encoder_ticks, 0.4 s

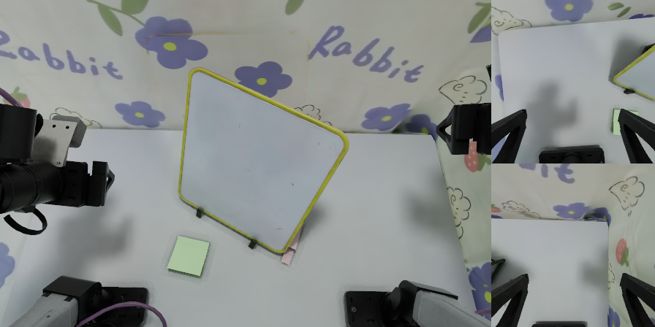R joints -12 74 91 -79 -5 -12, 276 -354 305, 48 -1 -88, 2 -100 2, 90. L joints -9 58 67 -74 -3 -4, 215 285 235, 42 -1 -91, -8 -100 -2, 90. Camera 48 -5 710, 38 1 -93, 2 -100 -1
1912,2889,3081,1153,1989,1907,90,1947,2712,2806,1210,2015,2008,90

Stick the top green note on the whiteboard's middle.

1912,2889,3081,1153,1989,1907,90,1743,2642,2685,1245,1912,1809,90
